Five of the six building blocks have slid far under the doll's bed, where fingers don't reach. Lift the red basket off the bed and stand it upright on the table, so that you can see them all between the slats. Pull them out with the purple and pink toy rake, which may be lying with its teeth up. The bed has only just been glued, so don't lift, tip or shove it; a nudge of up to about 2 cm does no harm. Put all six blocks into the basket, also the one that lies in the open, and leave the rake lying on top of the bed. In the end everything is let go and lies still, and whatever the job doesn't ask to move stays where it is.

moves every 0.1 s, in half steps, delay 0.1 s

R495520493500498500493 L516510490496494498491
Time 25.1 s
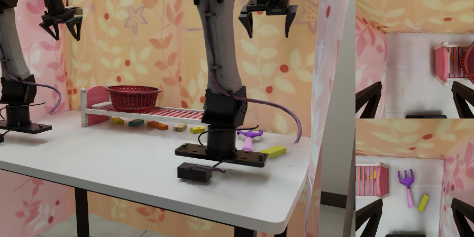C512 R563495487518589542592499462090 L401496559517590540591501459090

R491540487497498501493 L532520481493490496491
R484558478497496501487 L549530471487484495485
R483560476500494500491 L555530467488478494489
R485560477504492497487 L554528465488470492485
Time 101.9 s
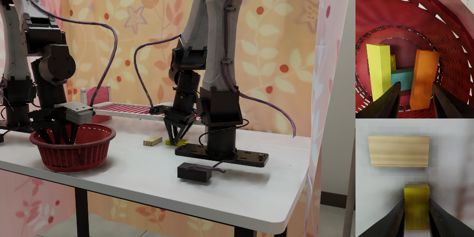C512 R499569482479597510539499592028 L438560432518598492459500409040

R508518488495502497490
R507494486496502495490 L501474498
R505468485496502495490 L501448498
R493440470 L496418512
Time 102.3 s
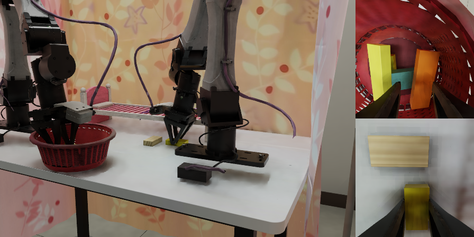C512 R500569481480598509539500592028 L438558432518598492459501409040

R482416460 L491400527
R466420447 L478422556502500501509
R467440432495506497490 L472450578504500505509
R470460422491508495490 L467482595510502507512
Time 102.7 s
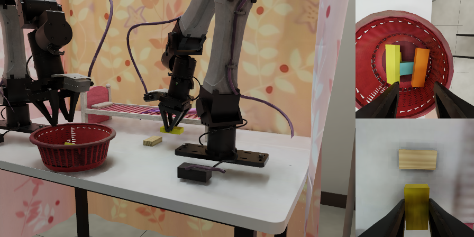C512 R494557475478597511536498593028 L437541435523596487460498408048

R472464423491510495490 L462502602511502510508
R471464429496512495490 L458510600511504510511
R470464431497512496490 L461508594507506508507
R467462436497514496490 L471508591504506509510
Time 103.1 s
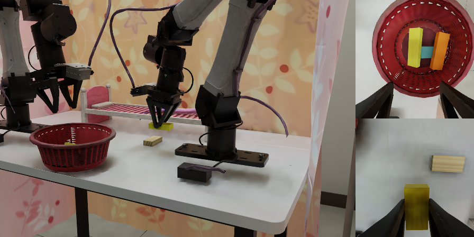C512 R487553463479598507534500594028 L433539450523597491461501408062

R466460440499516497490 L483510590504508509507
R461458444501516498490 L501516586504508509509
R458460445502516501490 L514522579503512508506
R453462451502518501490 L530528565502514510506
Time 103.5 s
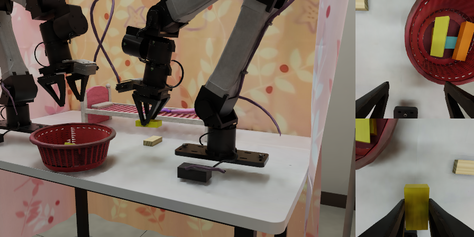C512 R480548451480598505534502594028 L435538465523597494465502407073

R448462456502518501490 L543530551501516507500
R441468461503518499490 L558532536499516506500
R437472465503516499490 L572530526496516503500
R430480478504516500490 L586524517494514499500
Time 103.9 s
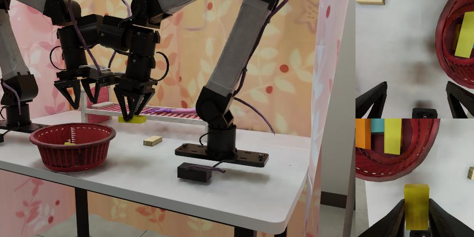C512 R470544442481598505535502594028 L441543475517598496463503407076

R423484488504514502490 L593520512493512496500
R418492503505512503490 L595520508494510495500
R412496509506510505490 L595522508494510495500
R411510515505508507490 L595524508493508496500
